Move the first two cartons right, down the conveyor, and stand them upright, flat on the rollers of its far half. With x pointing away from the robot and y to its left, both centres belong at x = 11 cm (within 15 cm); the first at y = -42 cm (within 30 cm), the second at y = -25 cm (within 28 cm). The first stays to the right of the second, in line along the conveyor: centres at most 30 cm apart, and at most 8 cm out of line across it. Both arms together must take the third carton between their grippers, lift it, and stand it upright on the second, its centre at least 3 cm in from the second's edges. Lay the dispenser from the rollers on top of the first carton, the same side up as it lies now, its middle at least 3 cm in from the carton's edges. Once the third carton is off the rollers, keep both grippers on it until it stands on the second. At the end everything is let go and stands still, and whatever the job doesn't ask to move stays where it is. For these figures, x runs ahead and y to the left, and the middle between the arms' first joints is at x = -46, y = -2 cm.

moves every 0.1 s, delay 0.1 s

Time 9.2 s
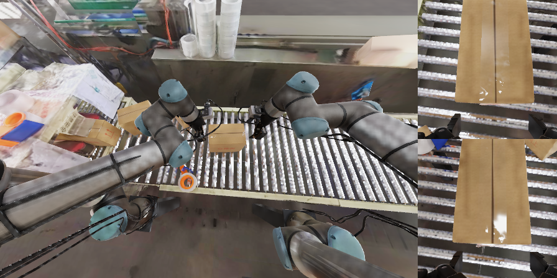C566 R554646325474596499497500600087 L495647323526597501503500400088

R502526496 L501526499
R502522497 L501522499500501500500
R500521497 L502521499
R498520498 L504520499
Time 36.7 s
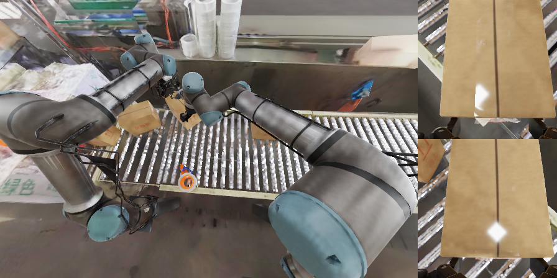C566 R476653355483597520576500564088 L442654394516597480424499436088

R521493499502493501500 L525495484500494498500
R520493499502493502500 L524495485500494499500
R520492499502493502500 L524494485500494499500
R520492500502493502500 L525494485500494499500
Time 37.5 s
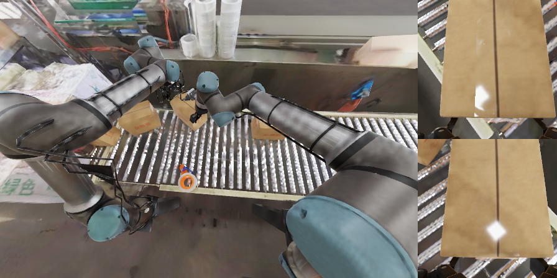C566 R489653354481597518568500573088 L450654389519597482432499427088

R521493499502493502500 L526495483500493498500
R520493499501493502500 L526494484500494499500
R520493499501493502500 L526494484500494499500
R520493499501493502500 L527494484500494499500
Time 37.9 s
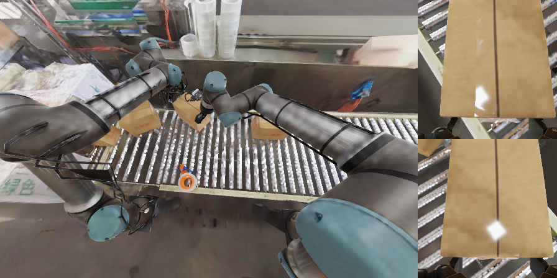C566 R495653353480597517564500577088 L454654386520597483436499423088

R521493499502492501500 L527494484500494498500
R521493499502492501500 L528494483500493498500
R521493499502492501500 L528494483500493498500
R520494499502492502500 L528494483500493498500
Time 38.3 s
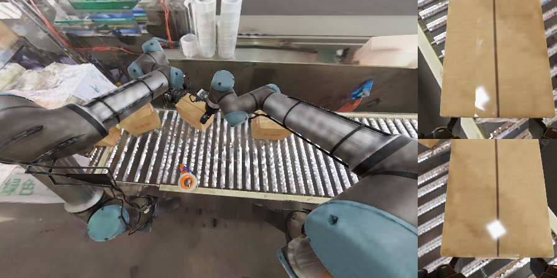C566 R500653352479597516560500580088 L458654383521597484440499420088

R520494499502493502500 L528494483500493498500
R519494499501493502500 L527494484500494498500
R519494499501493502500 L527493484500494498500
R519494499501493502500 L528493484500494498500
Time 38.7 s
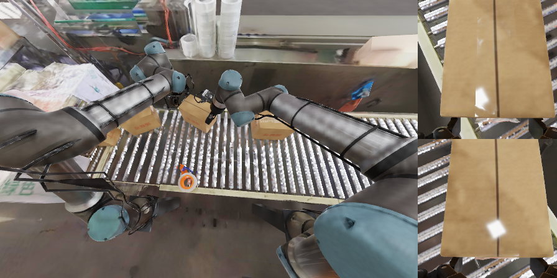C566 R506653352478597514555500584088 L462654380522597485445499416088

R520494498501492501500 L528493483500494498500
R520494498501492501500 L529493483500494499500
R520495498501492501500 L530493482500493499500
R520495498501492501500 L529493483500493499500
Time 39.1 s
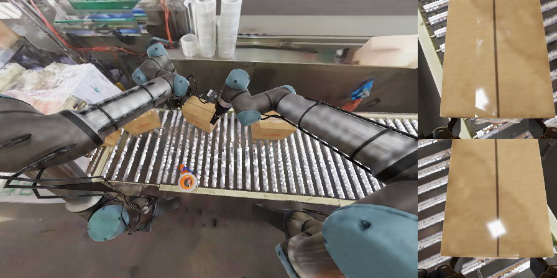C566 R512653352477597513550500587088 L466654377523596486450499413088

R520495498501492502500 L529494483501493498500
R519495498501493502500 L528494484501494498500
R519495498501493502500 L530493483501494498500
R519495498501493501500 L530493483501494498500
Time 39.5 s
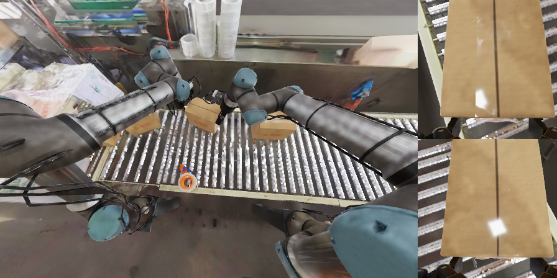C566 R518653351477597512544500590088 L471654374523596488455499411088

R520495498501492501500 L530493483501493498500
R520495498501492501500 L530493483500493499500
R520495498501492501500 L531493483500493499500
R520495498501492501500 L531493483500493499500
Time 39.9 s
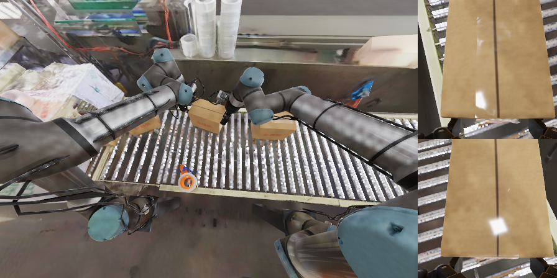C566 R523653351476597510539500592088 L475654371524596489461500408088

R520495498501492502500 L531493483501493498500
R519495498501492502500 L530492483501494498500
R519496498501492502500 L531492483501494498500
R519496498501492501500 L531492483501494498500
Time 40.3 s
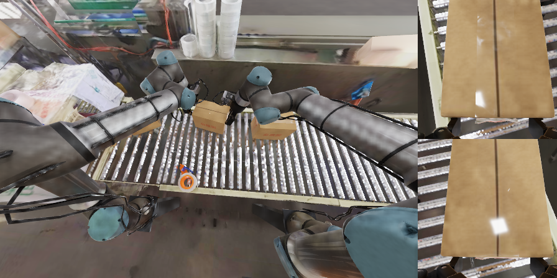C566 R529653350475597509533500594088 L480654367524597491467499406088

R519496498501492501500 L531492483501493498500
R519496498501492501500 L531493483501493498500
R519496498501492501500 L531493483501493498500
R519496498501492502500 L531493484501493498500
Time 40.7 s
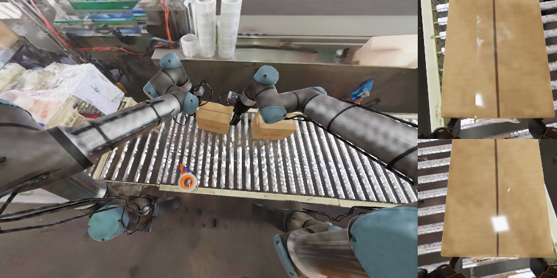C566 R535653350475597507527500596088 L485654364525597492472500404088

R518496498501492502500 L531492484500493498500
R518496498501492502500 L531492484500493498500
R518496498500493502500 L531493484500494498500
R518497497500493501500 L531493484501494498500
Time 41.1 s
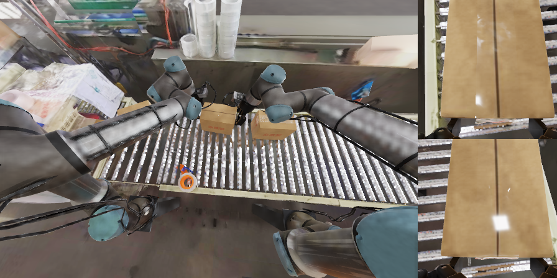C566 R541653350474596506521500598088 L490654360526596494479499402088

R517497497500493501500 L531493485501494498500
R517497497501493501500 L531493485501494498500
R517497497501493501500 L532493485501494498500
R517497497501493502500 L532493485501494498500
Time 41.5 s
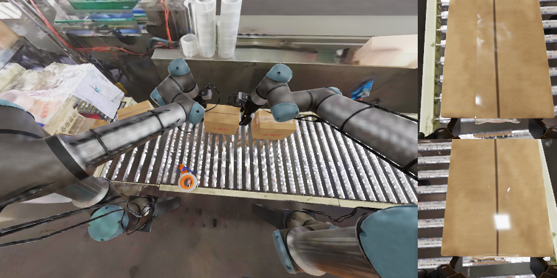C566 R546653349474597504516500599088 L495654357526596495484500401088

R518498497501493502500 L532493485501495498500
R517498497500493502500 L532493485501495498500
R512497497500495502500 L527493488501496498500
R511501496500496501500 L526496490501497498500
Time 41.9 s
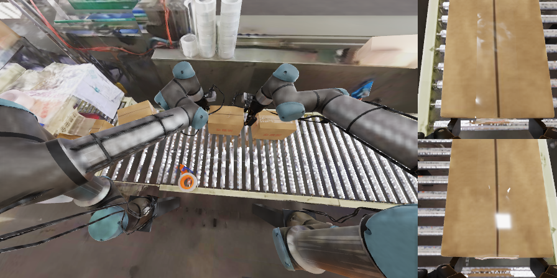C566 R552653349474596503510500600088 L501654353526597497490500401088

R511504495 L526499491
R511506494 L526502492
R507506495 L523502494
R504504497 L520501496
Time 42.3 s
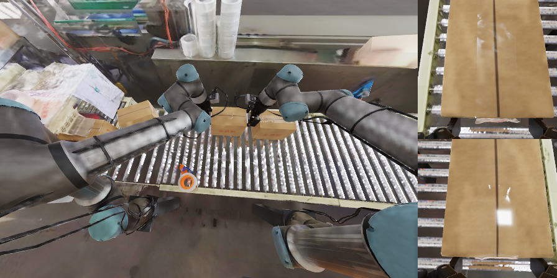C566 R556655347474597502508500600088 L504655352526596498492500400088

R500503498 L516501497
R498503499 L513500498
R496503499 L511500499
R496503500 L509500499
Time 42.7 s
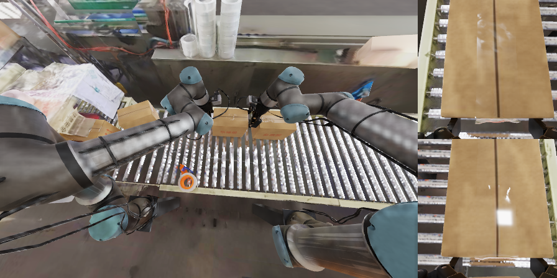C566 R558656347474597502508500600087 L506657351526597498492500400088

R496503499 L507501499500501499500
R496503499 L506501499
R500503499500500500500 L501501500
R504503498 L497501500500500500500
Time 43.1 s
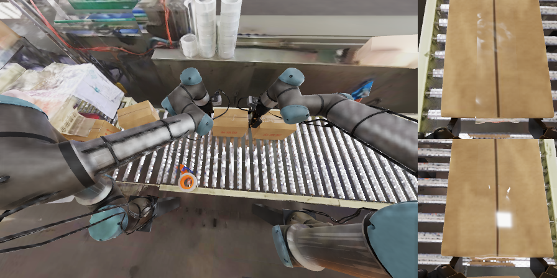C566 R558657347474597502508500600088 L506658351526597498492500400088

R508498498 L493496500
R511493497 L490491500
R512488497 L488486501
R510482498 L490481501
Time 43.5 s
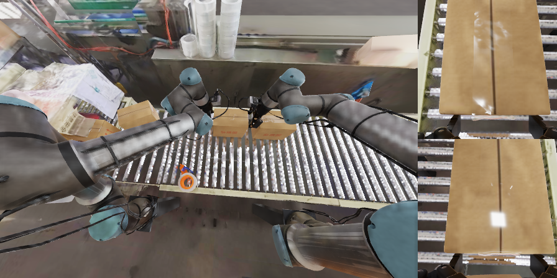C566 R559657347474597502508500600088 L505657351526597498492500400088

R507478499 L493478501
R504475500 L496475501
R502474500 L499473501
R501473500 L500472500
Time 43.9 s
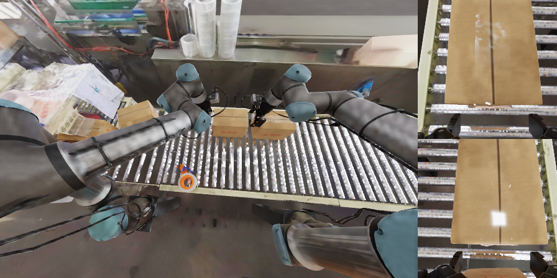C566 R561652347474597502508500600088 L503653351526597498492500400088

R500473500 L500472500
R500473500 L500472500
R500474500 L500473500
R500480500 L500479500
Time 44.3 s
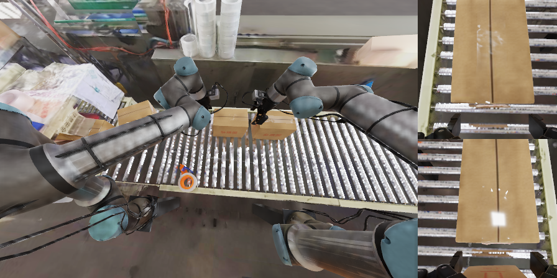C566 R561646347474597502508500600088 L503647351526597498492500400088

R500486500 L500485500
R500492500 L500491501
R500495500 L501494501
R500497500 L501496501
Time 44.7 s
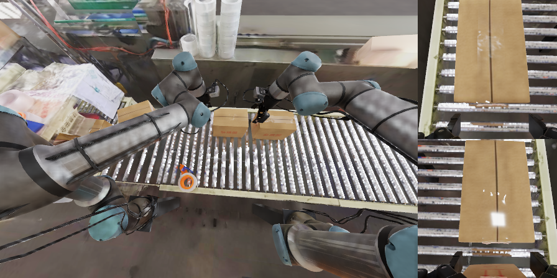C566 R561643347474597502508500600088 L503643351526597498492500400088

hold
hold
hold
hold
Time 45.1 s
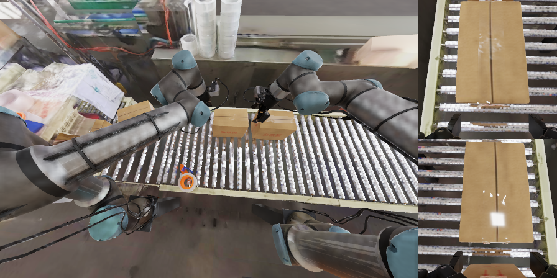C566 R561642347474597502508500600088 L503642351526596498492500400088

hold
hold
hold
hold
L499502499
L499502499
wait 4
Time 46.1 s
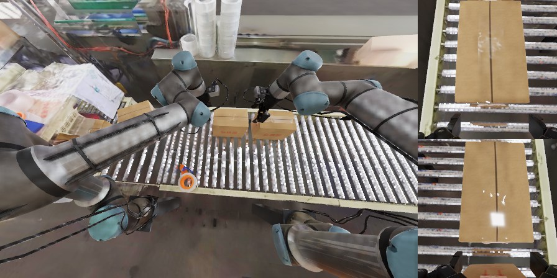C566 R561642347474597502508500600088 L503643351526597498492500400088

hold
L493499504
L473499515500498501500
L441499529501495502500
L401498543501491503500
L361497552501487504500
L381498542501489503500
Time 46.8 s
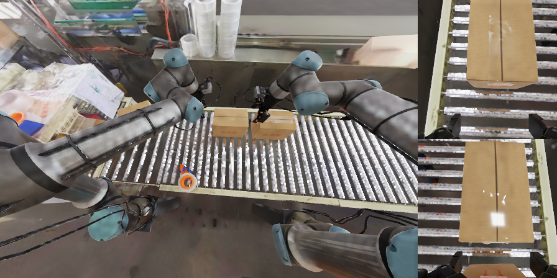C566 R561642347474597502508500600088 L487643359524597500497500400088

L355498540501487503500
L391498526500491502500
L361498523500488503500
L393498514500491502500
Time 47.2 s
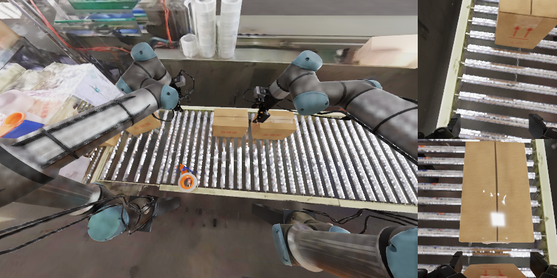C566 R561642346474597502508500600088 L459642368522597502506501400088

L360498508500488503500
L392498503500491502500
L361498494499488503500
L393499493499491502500
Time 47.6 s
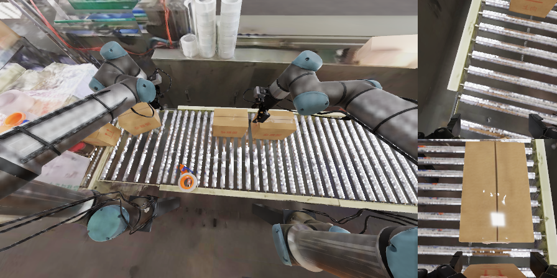C566 R561642346474597502508500600088 L426642371520598504515501401088

L368499482499488503500
L400499483499491502500
L380499471499489502500
L372498461499488502500
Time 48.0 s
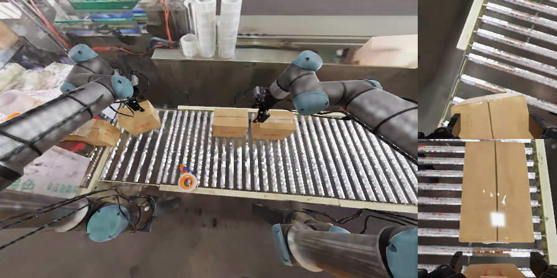C566 R561642346474597502508500600088 L401642369518598505523501403088

L397499466499490502500
L398499460499490502500
L412499460499491502500
L429499465499493501500
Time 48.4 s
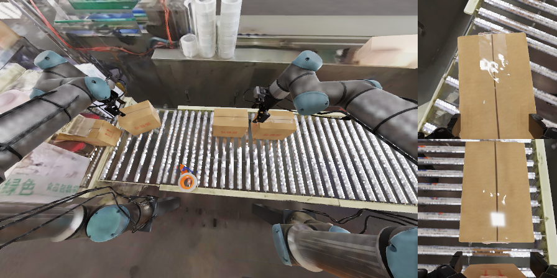C566 R561642347474597502508500600088 L374642361516599506532500405088

L450499474499495501500
L470499483
L484499491
L492499495
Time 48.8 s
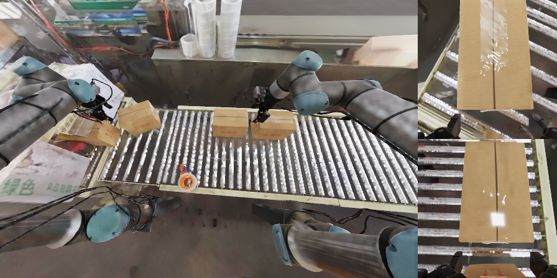C566 R561642347474597502508500600088 L360642354515599506536500407088

L496499498
hold
hold
hold
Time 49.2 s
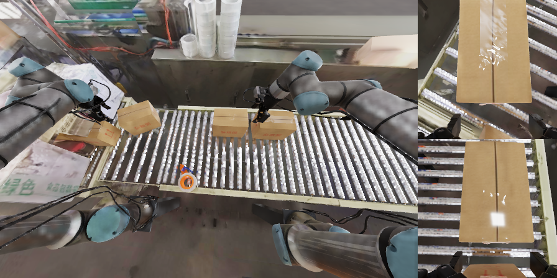C566 R561642347474597502508500600088 L358642353514599505537500407088

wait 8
R497499503
R488497511
R473494522
R453493535
R432491545
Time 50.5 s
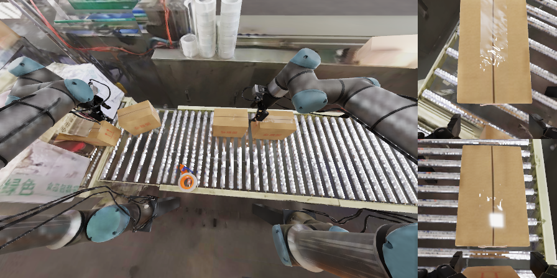C566 R559641349474597502508500600088 L358641353514599505537500407088

R411491553499500499500
R392493555
R376496552
R401499538
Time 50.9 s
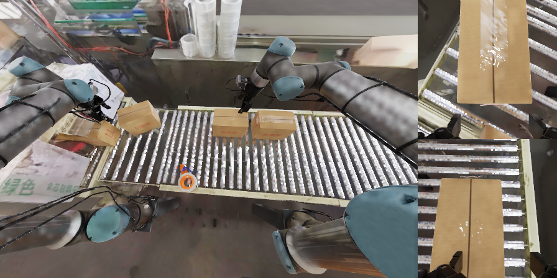C566 R536638363474597502508500600088 L358641353514599505537500407088

R393502530
R387506522
R378509516
R374512509
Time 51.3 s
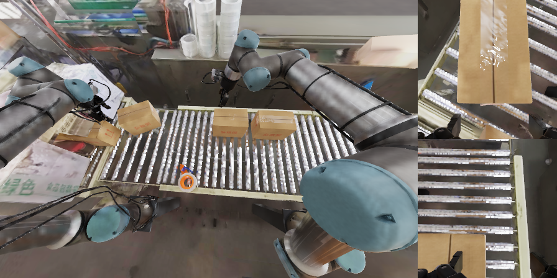C566 R509638371475597502508500600088 L358641353514599505537500407088

R382514501
R399514496
R424512493
R450510494
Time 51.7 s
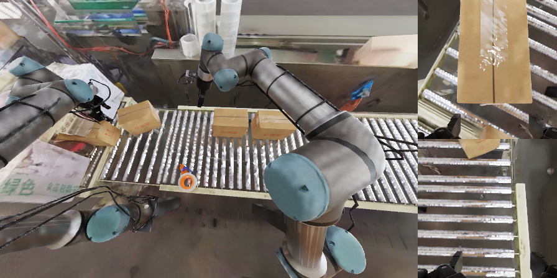C566 R482641372475597502508500600088 L358641353514599505537500407088

R471507495
R485505497
R493504498
R497504499
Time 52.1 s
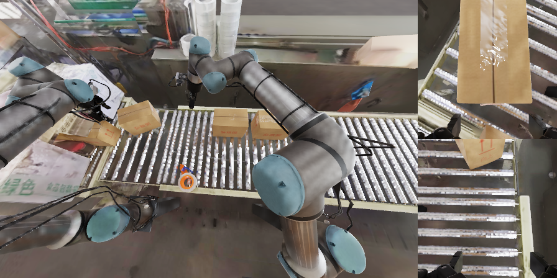C566 R476642371475597502508500600088 L358641353514599505537500407088

R499503499
R499503499
R500502500
hold
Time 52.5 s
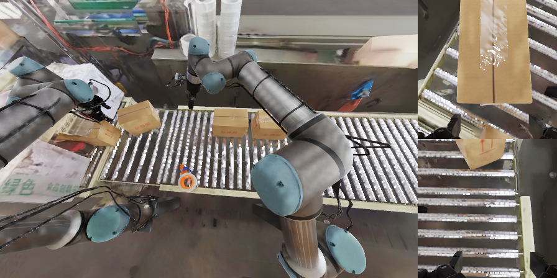C566 R475642371475597502508500600088 L358641353514599505537500407088

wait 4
R500500500 L500506499
R500501500 L500512499
R500502500 L500518499
R500503500 L500521500
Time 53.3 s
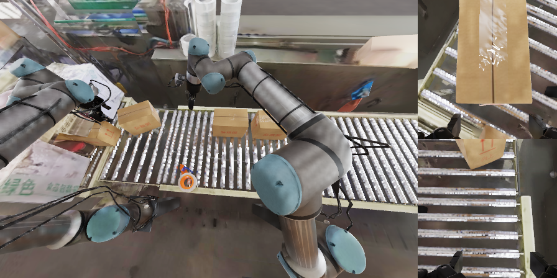C566 R475643371475597501508500600088 L358643353514599505537500407088

R500503500 L499523500
R500504500 L499524500
R500504500 L499525499
R500504499 L499525499
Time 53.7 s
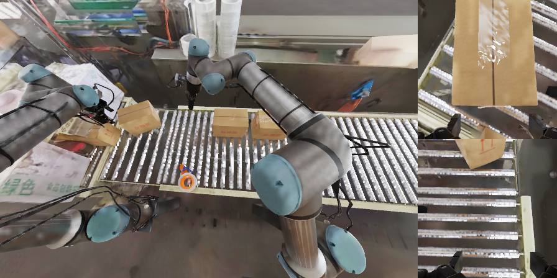C566 R475643371475597502508500600088 L358648353514599505537500407088

R500504499 L499520499
R500505499 L501520500
R500506500 L502520501
R500507500 L504520502
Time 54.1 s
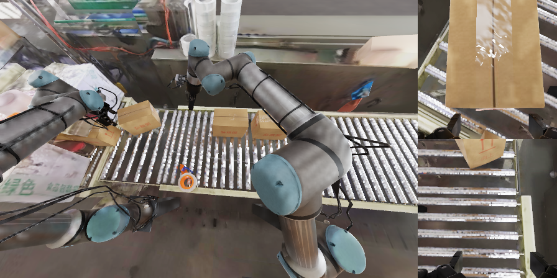C566 R475644371475597502508500600088 L358653353514599505537500407088

R500510500 L506516503
R500512499 L507511503
R500514499 L509506507501501499500
R499514499 L511503511501503499500
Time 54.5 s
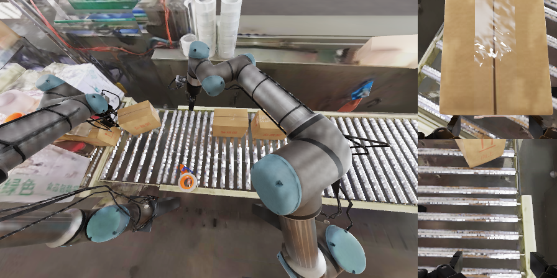C566 R475645371475597502508500600088 L359657353514599505537500407088

R499512499 L512501515501506499500
R499510499 L513500520501508499500
R499508499 L513499522500510500500
R499507499 L512499523500510500500
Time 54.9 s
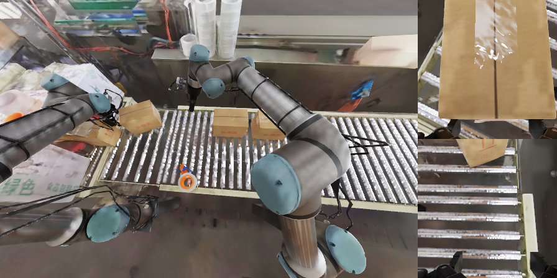C566 R475648371475597502508500600088 L362658356515599505533500406088

R499507499 L512499524500511500500
R499507499 L512499524500511500500
R500506499 L510499519500509500500
R500505499 L511499519500509500500
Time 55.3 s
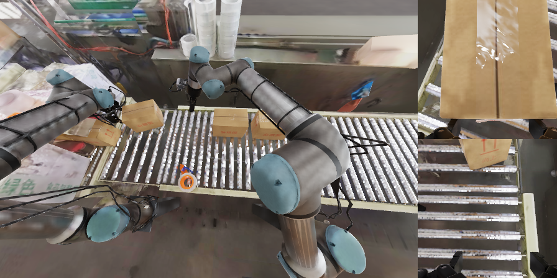C566 R475649371475597502508500600088 L364658361515599503525500403088

R500505499 L511499519500509500500
R499505499 L512500520501510500500
R499506499 L513500521501510500500
R499506499 L514500522501511500500
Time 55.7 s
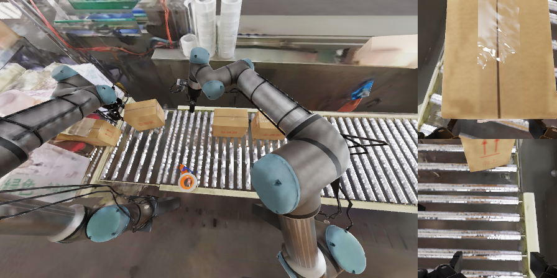C566 R475650371475597502508500600088 L367658365515599502518499402088

R499506499 L515499522500511500500
R499505499 L512499518500509499500
R499505499 L513499517500509499500
R499505499 L514499517500509499500
